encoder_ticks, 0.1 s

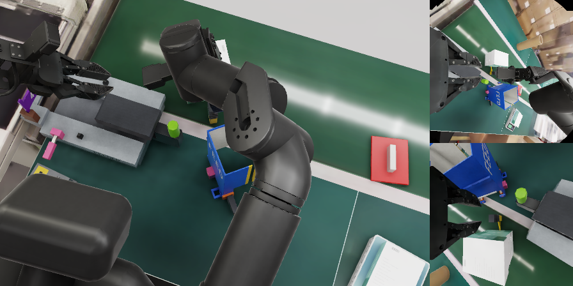R joints 70 -173 -52 -83 -32 37 62, 520 -59 149, 7 -23 -97, 88 47 -5, 42. L joints 76 95 88 -136 89 48 -9, 400 153 307, 40 -62 -68, -84 -54 0, 28. Camera 51 -217 1200, 32 11 -94, 34 -94 0
2845,80,1457,1107,1684,2469,2756,42,2915,3134,3049,498,3061,2589,1946,28

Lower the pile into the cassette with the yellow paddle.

2877,74,1438,1094,1710,2504,2739,42,2911,3112,3052,496,3040,2591,1918,29
